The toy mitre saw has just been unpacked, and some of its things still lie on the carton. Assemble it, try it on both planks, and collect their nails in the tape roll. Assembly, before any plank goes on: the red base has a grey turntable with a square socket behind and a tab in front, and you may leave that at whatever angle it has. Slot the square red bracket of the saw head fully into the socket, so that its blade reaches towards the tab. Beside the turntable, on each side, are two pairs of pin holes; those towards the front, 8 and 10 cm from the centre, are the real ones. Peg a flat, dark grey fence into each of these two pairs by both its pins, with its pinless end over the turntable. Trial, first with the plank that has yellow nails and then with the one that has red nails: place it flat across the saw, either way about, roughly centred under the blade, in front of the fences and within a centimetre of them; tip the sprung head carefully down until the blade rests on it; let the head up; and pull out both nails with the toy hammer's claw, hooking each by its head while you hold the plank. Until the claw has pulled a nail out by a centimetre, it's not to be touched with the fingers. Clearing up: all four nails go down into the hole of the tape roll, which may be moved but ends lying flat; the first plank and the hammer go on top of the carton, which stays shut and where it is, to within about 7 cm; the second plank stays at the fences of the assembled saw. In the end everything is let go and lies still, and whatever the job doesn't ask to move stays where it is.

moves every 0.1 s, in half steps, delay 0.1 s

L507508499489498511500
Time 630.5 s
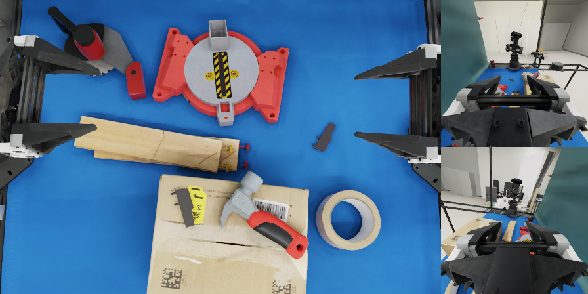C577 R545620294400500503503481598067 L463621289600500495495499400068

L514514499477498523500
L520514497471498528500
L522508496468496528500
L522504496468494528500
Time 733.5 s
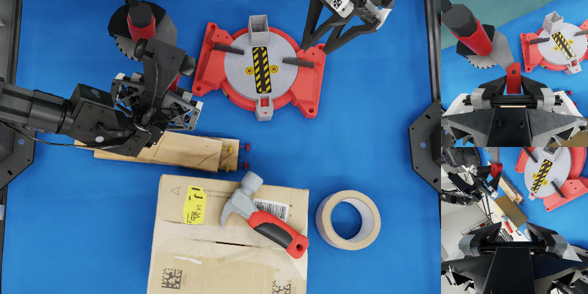C577 R539640322449573455571565525062 L482675316516575564592512462032

R470460526520532477500 L549470482498530501490
R471458528521534478500 L554474475498530501490
R470458526521534478500 L561476467497530500490
R469462529520534480500 L569482471498530501490
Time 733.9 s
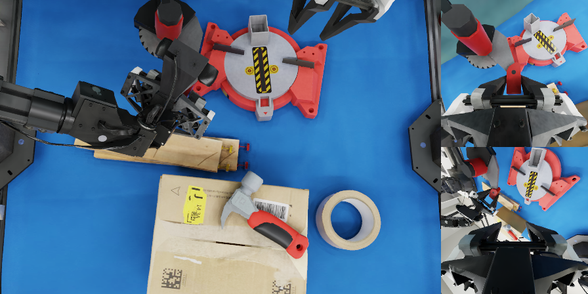C577 R535635325455585472586550513062 L490671312526576559583514446032

R472466535521534481500 L574492480501530504490
R473482547520534480500 L578496495503530508490
R472492555518534478500 L579494507503528508490
R474508561514532476500 L576492519502526506490
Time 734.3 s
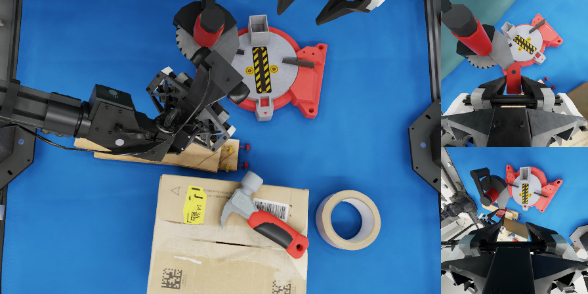C577 R532633332464593489593535497062 L501670309533577555569520430032

R479514557514526479500 L569492522502522506490
R485510545512518486500 L550492519501514502490
R485512527508510494500 L544490517500512500490
R485512517507504499500 L541492516503514500490
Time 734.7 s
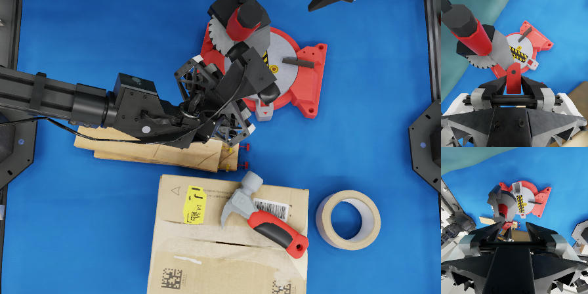C577 R530636338474597496596525487062 L509669311536578552559524423032

R484512512506504501500 L539492518502512499490
R487512510 L535492516502508499490
R489510509 L531492514500506497490
R492508506 L521492511
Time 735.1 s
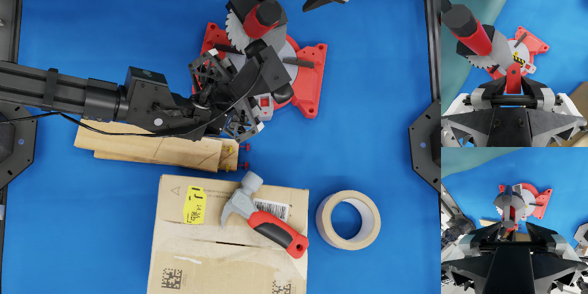C577 R528638339474597497596525486062 L513669313538578550553527419032

R495504504 L515498509
R497500505 L511506507
R497500505 L511512507
R497500505 L509512508
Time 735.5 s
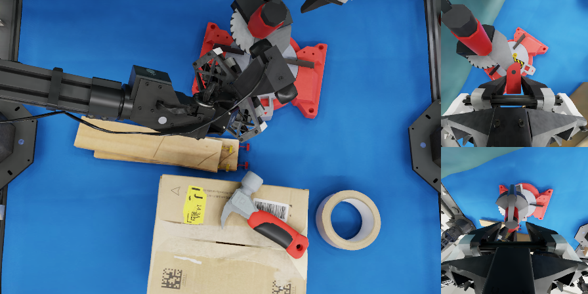C577 R528639339474597497596525486062 L514670313538578550552526419032

R497500505 L506508508
R497500505 L505504509
R497500505 L502504509
R497498505 L502504509
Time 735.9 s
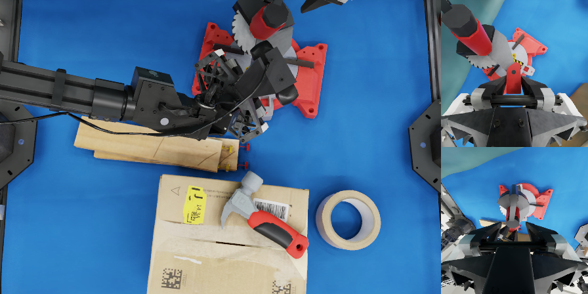C577 R528639339474597497596525486062 L515671313539578550552526419032

R497500505 L502504509
R497498502 L502504509
R498498504 L502504509
R497498502 L502504509
L502504509
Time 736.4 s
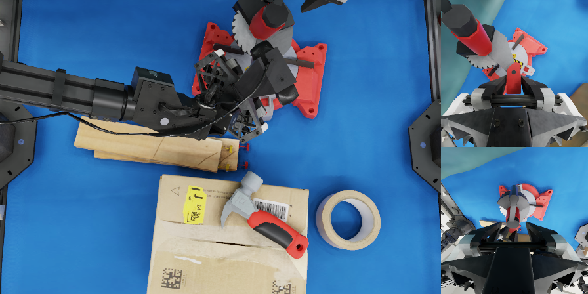C577 R528639340475597497596525486062 L515671313539577550552526419032

R497498502 L501504507
R497498502 L501502504
R497498502
hold
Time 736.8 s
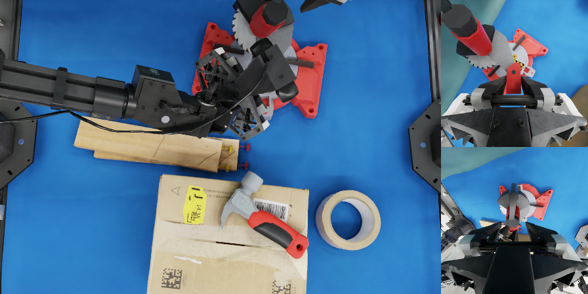C577 R528639340474597498596525486062 L515671314539577550553525419032

hold
hold
R498506504
R494514505497500500500
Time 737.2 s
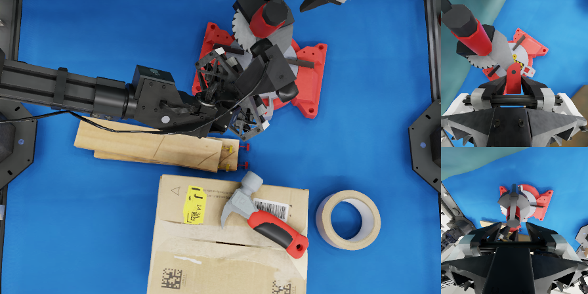C577 R528639340474597499596525486062 L515671314539577550553525419032

R491528502
R488540501
R496530501
R493528498
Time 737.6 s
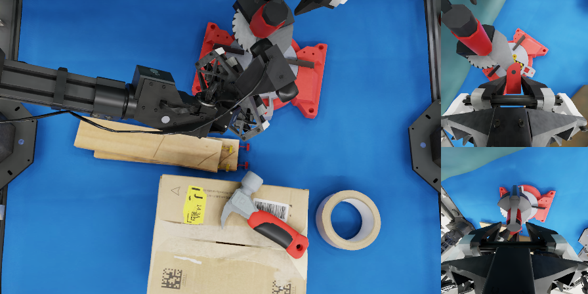C577 R526644341474597498596525484062 L515671314539577550553525419032

R495526497
R493528495
R495522497
R496518495
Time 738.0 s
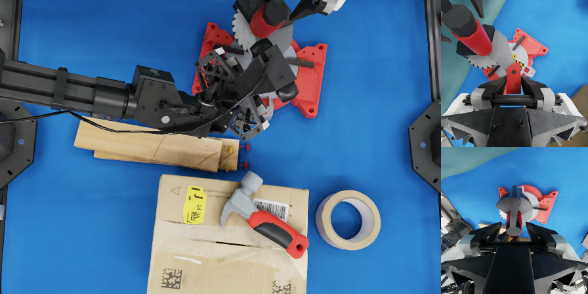C577 R525648341474597498596525484062 L515671314539577550553525419032

R498518497
R498520497
R498520497
R498516497
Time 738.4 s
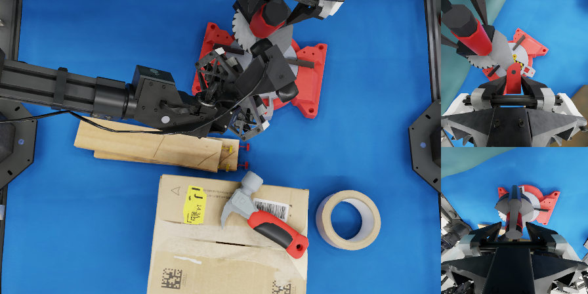C577 R524651341474597498596525484062 L515671314539577550553525419032

R499510496
R500510497
R500508497
R500506497
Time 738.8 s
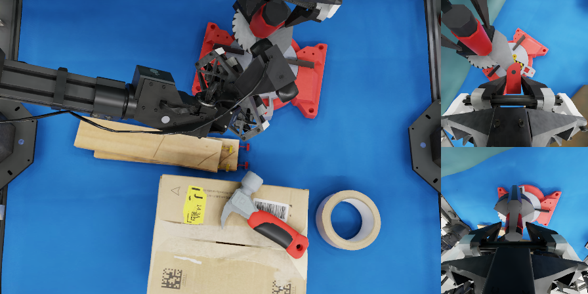C577 R524652340474597498596525484062 L515671314539577550553525419032

R500504497
R500504497
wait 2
R503502498500498500460
R502502499500500500460
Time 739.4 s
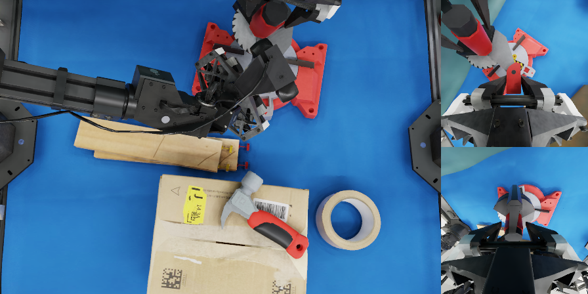C577 R524652340475597498596525485050 L515671314539577550553525419032

R500500500500500500471
R502498499500500500477
R500498500500500500477
R500498500500500500477
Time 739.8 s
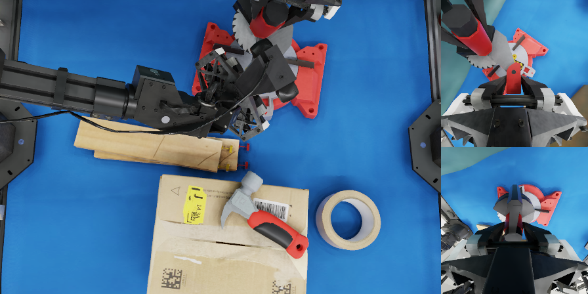C577 R524653340475597498596525485044 L515671314540577550553525419032

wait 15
L500500500500500500523
L497502500500500503523
L500500500500500500517
hold
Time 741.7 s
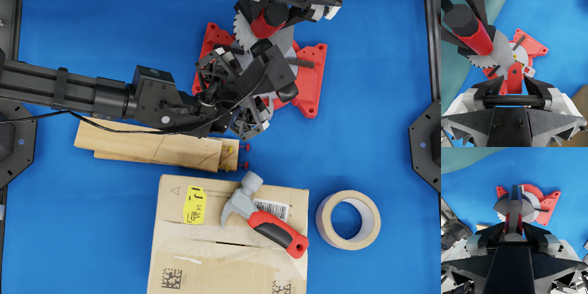C577 R524653340475597497596524485044 L515671314539577550553526419053

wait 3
L500500497
hold
L495492494
L491484489
L485468481
L482454471
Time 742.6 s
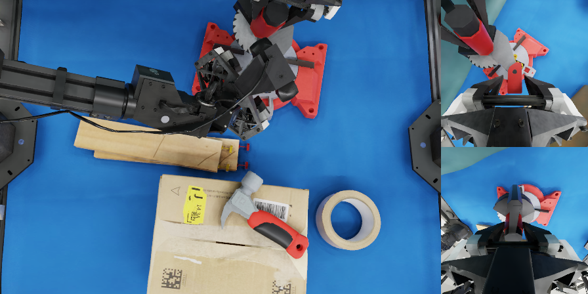C577 R524653340475597497596525485044 L514669314539577550554525420053

L480448465
L479446460
L479452470497504500500
R500498500 L481458476
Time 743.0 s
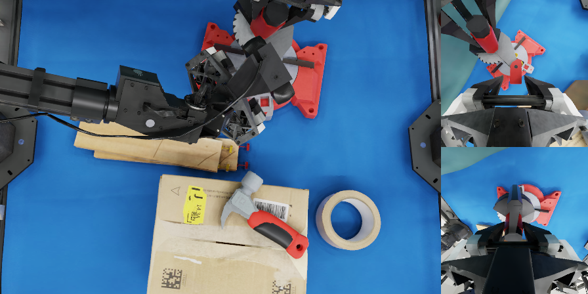C577 R524653340475597497596525485044 L511661309539577550554525419053

R504494499508496501490 L486468486496504495500
R510492500514492502490 L488478491496504495500
R516484495522484503490 L489488496495504494500
R523478494531480504490 L491492502493504495500
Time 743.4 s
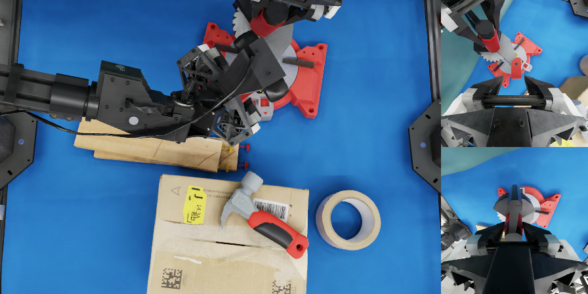C577 R525652341474596503596526491044 L510657308542577548553521418053

R527474492537476504490 L490498513495504497500
R527474492537474504490 L489500521496502495500
R527474492539472505490 L489504524496502495500
R528476493539474505490 L490506523496502495500
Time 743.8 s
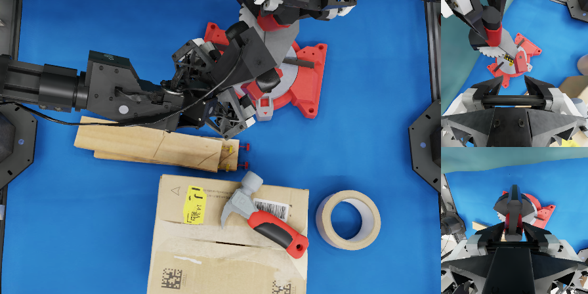C577 R528647340469593519595529512044 L509657311545577545553517417053

R526476495539474505490 L489510524496502495500
R526478495539474505490 L487510525496502495500
R526478495541474503490 L487510525495502494500
R525480496541474503490 L488510527495502494500
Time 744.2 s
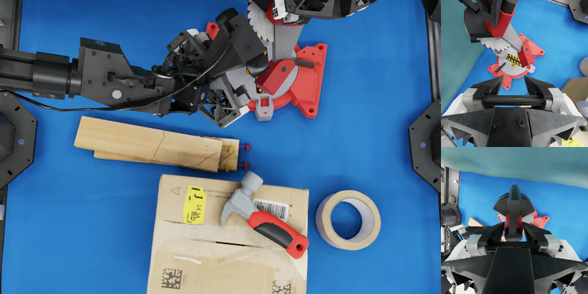C577 R532642340461585535590527533044 L507659315548577543554513417053

R523482494540474502490 L487508525495502494500
R522482496540474502490 L487510523495502497500
R522484496542474502490 L490510523495502497500
R520484497542474502490 L489512524496502495500
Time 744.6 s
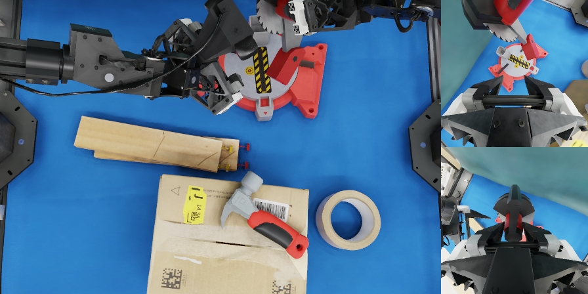C577 R535637340453574547583519552044 L506660320551576540554508416053

R519486495540472502490 L489512524496502495500
R519488495540472502490 L490512523
R519492495538472500490 L490512526496502495500
R518494494538470500490 L490512526496502495500
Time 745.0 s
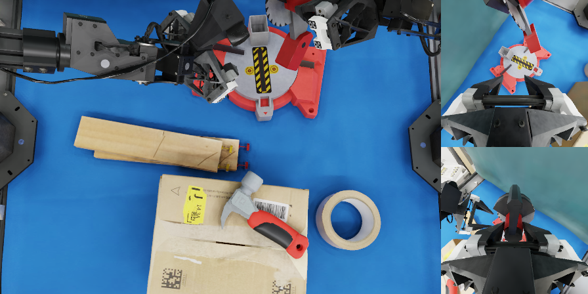C577 R537633340442561555573508568044 L504662325553575539554505416054

R518498494538468500490 L488514527495502494500
R518502496537468502490 L488514527497502492500
R520508502537470502490 L489514524497502492500
R521512507536472500490 L490514523497502492500
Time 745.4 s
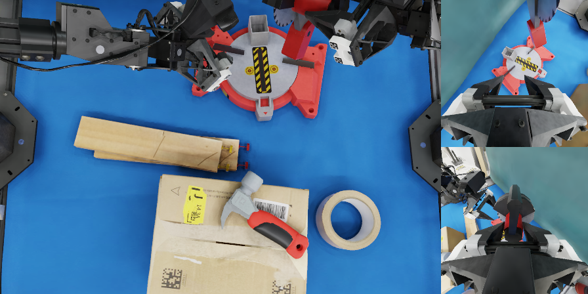C577 R539630338430546554557492582044 L503664330557574537554500416054

R518516506536472500490 L496514524497502492500
R514518504534474501490 L499518524496502495500
R512522506532474502490 L504524525
R510524503534472504490 L509532524
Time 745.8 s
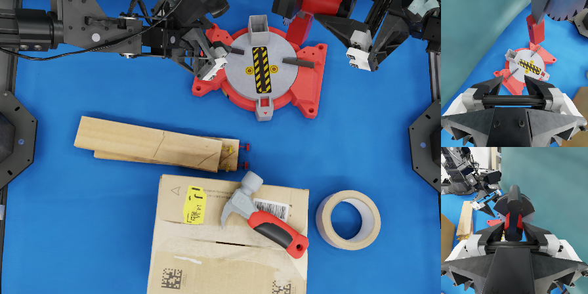C577 R541630339420533550543474587044 L503665335560571536554496416054

R508526504534472501490 L514538527
R504524502532472502490 L519536528498500504500
R500528503531472501490 L518522519
R496532501530472499490 L512512509
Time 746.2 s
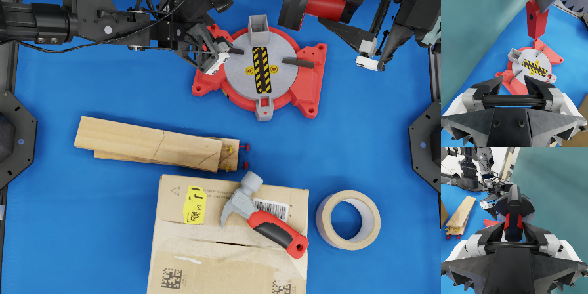C577 R541631339411520540527454584044 L504671339558573535555497416054

R488534501526470497490 L510504500
R483534501525470496490 L509502498
R477536506525468496490 L507502499
R472534507523468497490 L507502499
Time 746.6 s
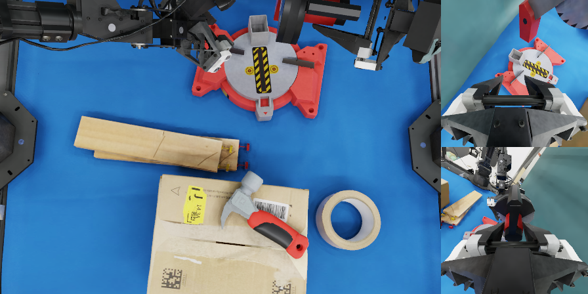C577 R537635338404516525509437577044 L504671339558573535555496416054

R473530511519472498490 L507502499
R477530513513478497490 L507502499
R487522510506488498490 L507502499
R493524508 L507502499
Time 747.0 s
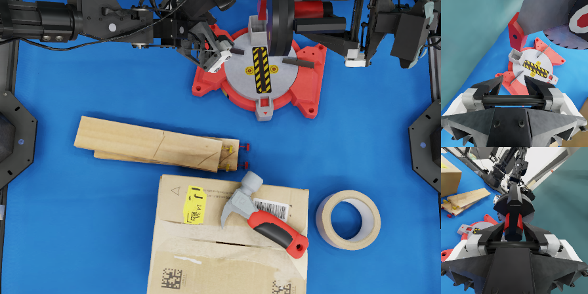C577 R533638338402516511497428569044 L505671339558573535554497416054

R496526508498498501490 L504502499
R498526507
R501518507
R503518508494502499490
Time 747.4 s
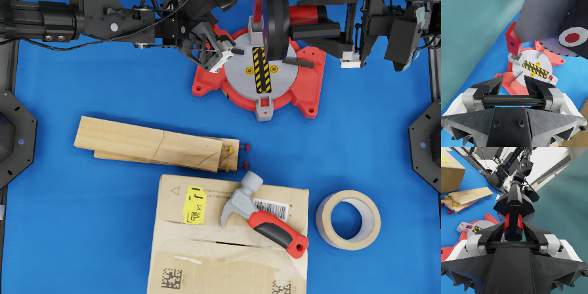C577 R532641338402515509495427568044 L505671339559573535554496416054

R505522506494502499490
R505524506494504499490
R505524506494504499490
R505522503493504501490
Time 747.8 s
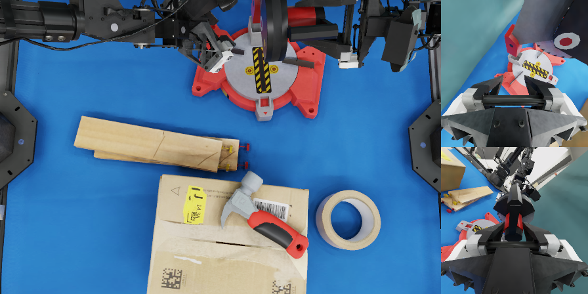C577 R531643339402516509495426567044 L505671339559573535554497416054

R506518501493502501490
R506516501493502501490
R506516501492502499490
R507514502492504499490
